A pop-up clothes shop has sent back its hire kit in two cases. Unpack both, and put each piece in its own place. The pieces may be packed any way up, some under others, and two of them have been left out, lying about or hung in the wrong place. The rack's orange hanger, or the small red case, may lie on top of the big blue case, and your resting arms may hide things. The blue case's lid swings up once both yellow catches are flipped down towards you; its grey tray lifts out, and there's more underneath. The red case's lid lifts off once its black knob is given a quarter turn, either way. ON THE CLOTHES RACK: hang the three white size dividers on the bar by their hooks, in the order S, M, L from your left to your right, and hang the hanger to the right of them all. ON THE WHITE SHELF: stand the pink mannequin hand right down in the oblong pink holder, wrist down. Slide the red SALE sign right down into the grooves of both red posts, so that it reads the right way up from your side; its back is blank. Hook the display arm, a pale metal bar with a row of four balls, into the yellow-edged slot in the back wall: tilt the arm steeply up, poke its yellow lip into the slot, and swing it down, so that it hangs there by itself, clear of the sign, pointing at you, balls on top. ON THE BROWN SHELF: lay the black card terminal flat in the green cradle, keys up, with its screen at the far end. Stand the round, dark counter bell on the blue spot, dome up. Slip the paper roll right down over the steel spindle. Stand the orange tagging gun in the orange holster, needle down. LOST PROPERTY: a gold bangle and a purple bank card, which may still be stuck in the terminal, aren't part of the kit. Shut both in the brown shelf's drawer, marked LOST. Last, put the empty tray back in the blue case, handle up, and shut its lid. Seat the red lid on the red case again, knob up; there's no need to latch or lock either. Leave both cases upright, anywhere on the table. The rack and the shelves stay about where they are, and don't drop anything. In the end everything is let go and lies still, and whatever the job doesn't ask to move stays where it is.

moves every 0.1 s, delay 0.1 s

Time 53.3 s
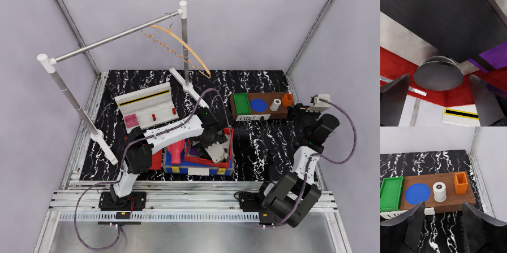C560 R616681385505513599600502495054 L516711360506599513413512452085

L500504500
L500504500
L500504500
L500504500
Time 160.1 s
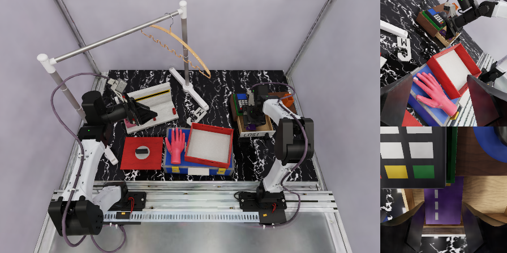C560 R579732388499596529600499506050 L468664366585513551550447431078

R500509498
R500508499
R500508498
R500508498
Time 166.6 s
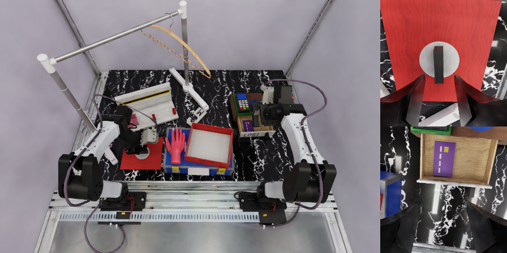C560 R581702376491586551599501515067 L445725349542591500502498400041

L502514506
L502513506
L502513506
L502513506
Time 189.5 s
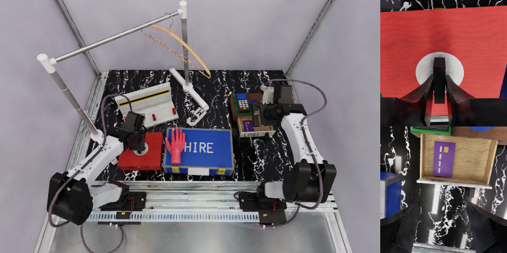C560 R581702376491586551599501515067 L447722354504590543600498495030

L499500497
L498501496
L497501496
L497501496
L497501494497499501500
L497502492497499502500
L496496490496499502500
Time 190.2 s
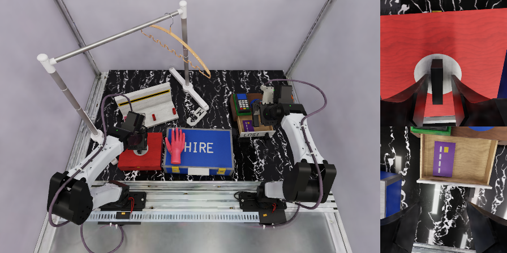C560 R581702376491586551599501515067 L447722354504590543600498495032

L496490489496499502500
L496482490497499502500
L497474493
L500471495499498500500
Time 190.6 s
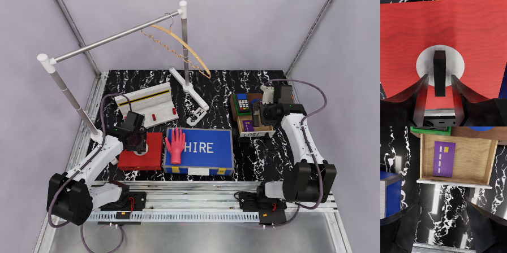C560 R581702376491586551599501515067 L446719352503592540600499495032

L501472494498497500500
L511476495494496499500
L520479497491495499500
L531485501487495499500
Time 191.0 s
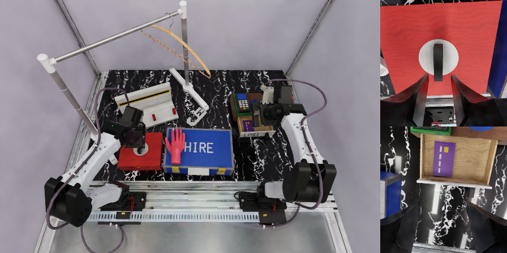C560 R581702376491586551599501515067 L449711352504592539600497496032

L537490503484495499500
L536493502484495499500
L537493503484496499500
L538492503485496499500
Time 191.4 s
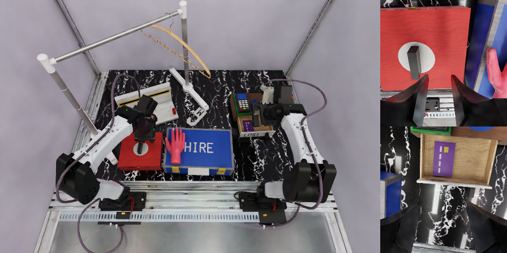C560 R581702376491586551599501515067 L460709356503596526600497498032

L540491505485497500500
L541492505485497501540
L540493505484497502540
L536494503484497502540
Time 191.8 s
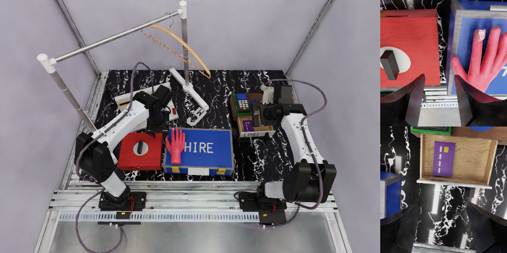C560 R581702376491586551599501515067 L474706362504599515600496499070

L522495497487497502516
L517496494488497503511
L514496492489498504500
L517495496490498504500
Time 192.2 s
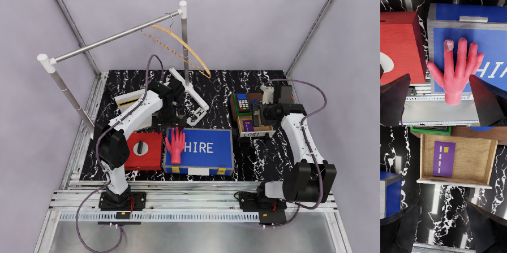C560 R581702376491586551599501515067 L482705365503600507600497501085

L516499495491499504500
L510500493492498504500
L506499494494498503500
L505498495495499502500
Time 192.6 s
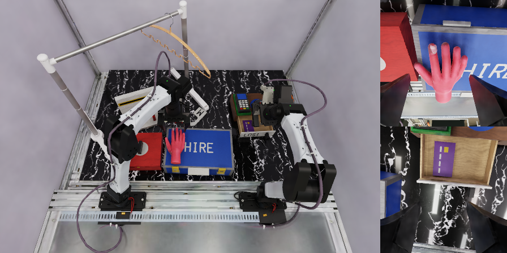C560 R581702376491586551599501515067 L487705367502600503600498501085

L506498497496499502500
L507499497496499501500
L507500497497500501500
L505500495496500502500
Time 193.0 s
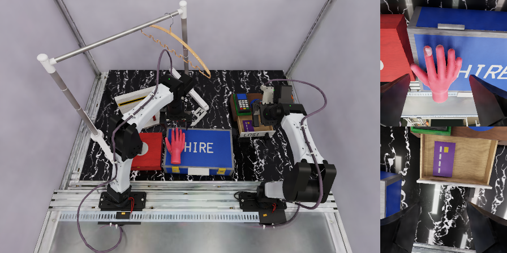C560 R581702376491586551599501515067 L489705369502600503600498501085

L503500494497499502500
L501500493497499502500
L500500492497499502500
L499500492497499502500
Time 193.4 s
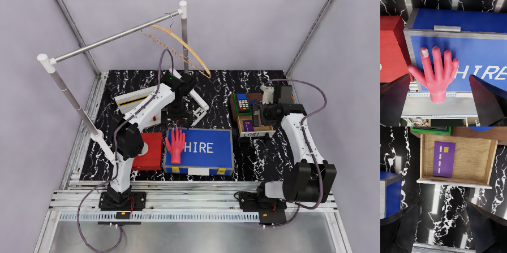C560 R581702376491586551599501515067 L490705369502600503600498501085

L499500492497499502500
L499500493497500502500
L500500495
L500500498
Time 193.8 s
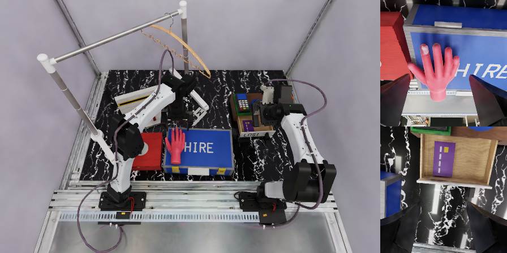C560 R581702376491586551599501515067 L489705367501600501600499501085

hold
hold
hold
hold
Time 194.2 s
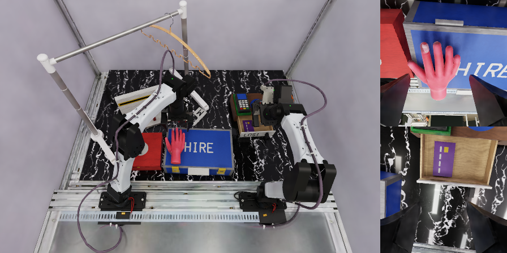C560 R581702376491586551599501515067 L489705367500600500600500502085

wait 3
L502506503501500499500
L504512505502500498500
L503515504
L502518502
L501516501
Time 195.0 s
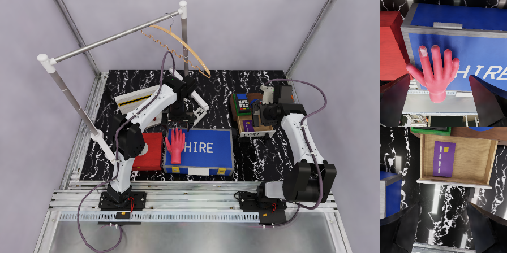C560 R581702376491586551599501515067 L490708367500600499600500502085

L502514501
L501511501
L501509501502501498500
L501506501502501498500
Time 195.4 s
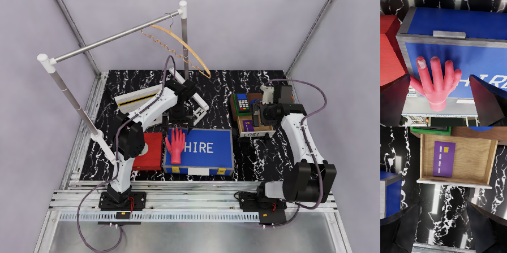C560 R581702376491586551599501515067 L490713367499600498600501501085

L500505500
L498506498501500499500
L497505497
L498501498
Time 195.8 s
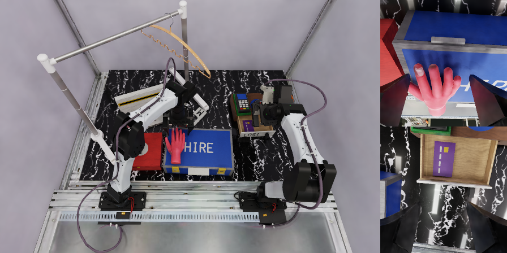C560 R581702376491586551599501515067 L490715367500600498600500501085

hold
L499498499
L499497499
L499497499
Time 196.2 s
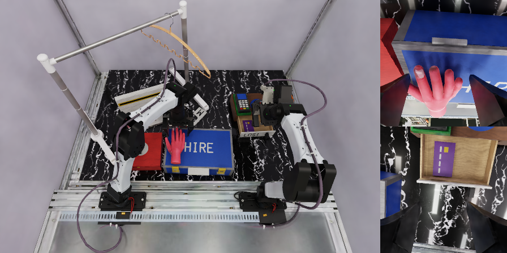C560 R581702376491586551599501515067 L490716367500600498600500501085

L499496499
L500495500
L500496500
hold
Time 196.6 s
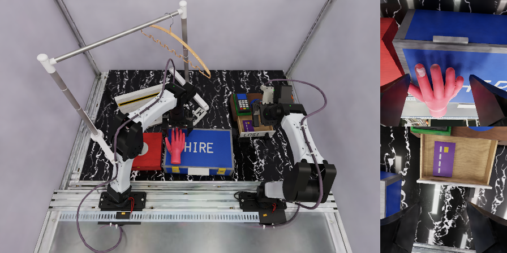C560 R581702376491586551599501515067 L489715367501600500600499501085

hold
L500502500
hold
hold
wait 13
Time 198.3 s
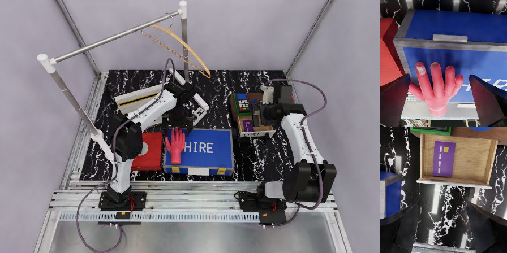C560 R581702376491586551599501515067 L489715366501600500600499501085

hold
L500499501500500500463
L500499500500500500463
L500499500500500500473
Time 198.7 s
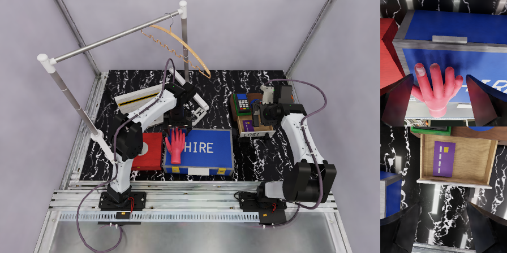C560 R581702376491586551599501515067 L490715367501600500600499501063

L499500500500500500486
L500500500500500500486
L500500500500500500486
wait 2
L498500498499500501490
L497499496
L496492495498500502490
L495485494497500502490
L498480497499501501490
L499480499500501500490
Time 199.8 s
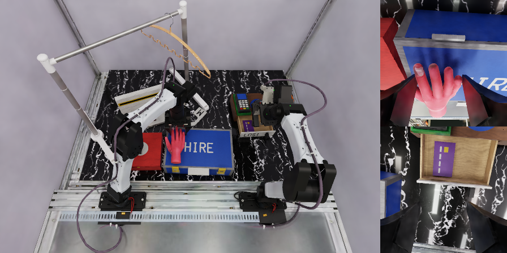C560 R581702376491586551599501515067 L490712368502600501600498501063

L498488497
L496495495498500502490
L495499494497500503490
L495500494497500503490
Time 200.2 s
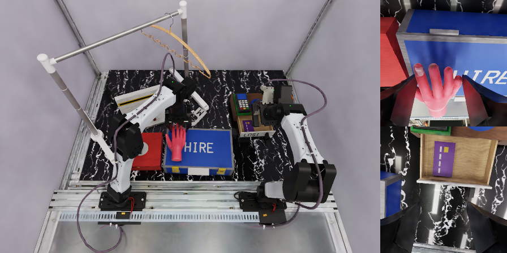C560 R581702376491586551599501515067 L491709368503600502600497501063

L496500495498501502490
L496499495
L497499496
L497499497
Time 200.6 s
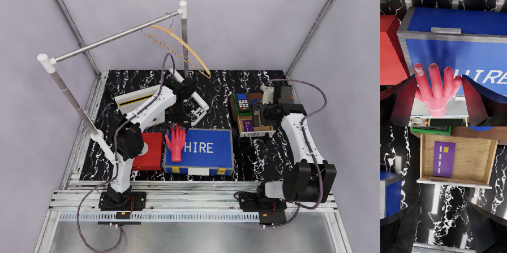C560 R581702376491586551599501515067 L490709368502600501600498501063

L498499498
hold
hold
hold
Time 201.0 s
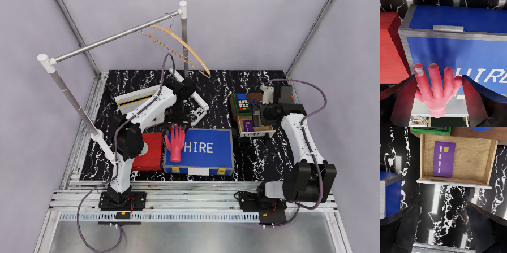C560 R581702376491586551599501515067 L490709367501600500600499501063

hold
L494497507505499501490
L488494514510499501490
L478487521516497502490
L468480527521496502490
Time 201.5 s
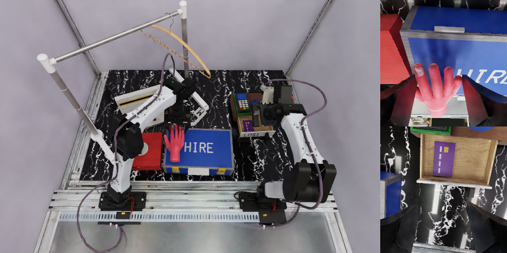C560 R581702376491586551599501515067 L488709368499600502600501500063

L469477527521496501490
L465475529522495501490
L464476529522495502490
L465480527520495502490
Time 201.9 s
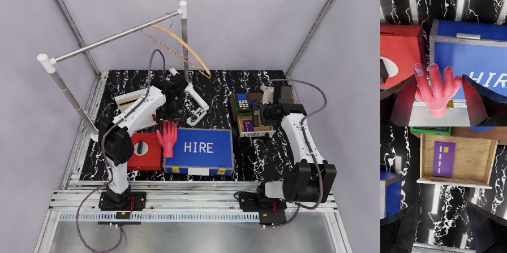C560 R581702376492586551599501515067 L480703372498599517600501503063

L463478529522495502490
L462476531523495502490
L464476530523495502490
L462474531524495503490
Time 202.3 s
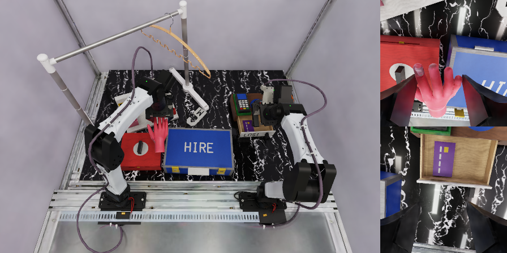C560 R581702376492586551599501515067 L468697378496594534600502508063

L462474532525495503490
L463475531524495503490
L462473533525494503490
L462471534526494503490
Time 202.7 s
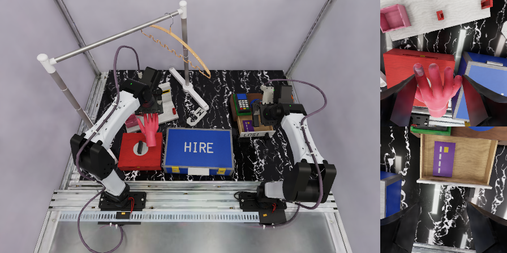C560 R581702376492586551599501515067 L457691383492587549599502512063

L464472533525494503490
L462470534527494503490
L461468534529493503490
L467472531526494503490
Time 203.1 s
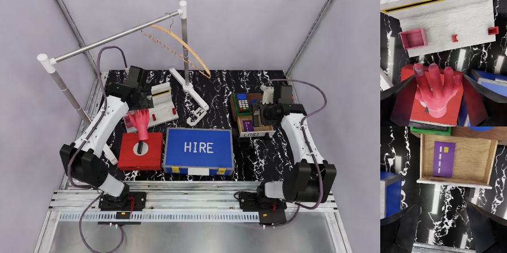C560 R581702376492586551599501515067 L447686389488577563599502517063

L468470530529493504490
L469468531531493504490
L468471528534493505490
L468469526536492506490
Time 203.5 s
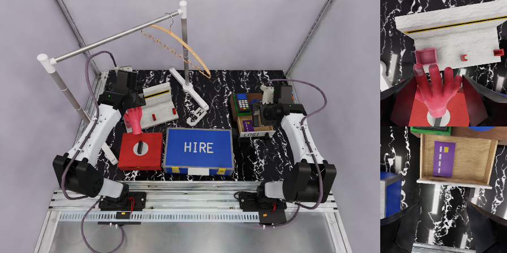C560 R581702376492586551599501515067 L438683393483564575598502521063

L475469523539492507490
L481468521541492507490
L484468519542491507490
L485466516542491507490
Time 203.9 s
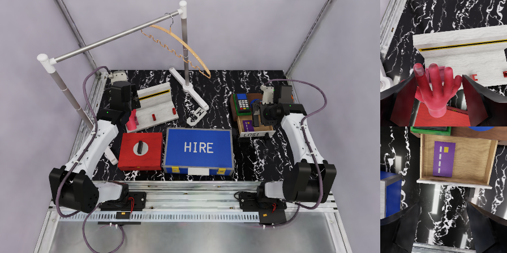C560 R581702376492586551599501515067 L432684395475542587597504525063

L489462514542491506490
L491460511541492505490
L492467508536493503490
L492474505531494501490
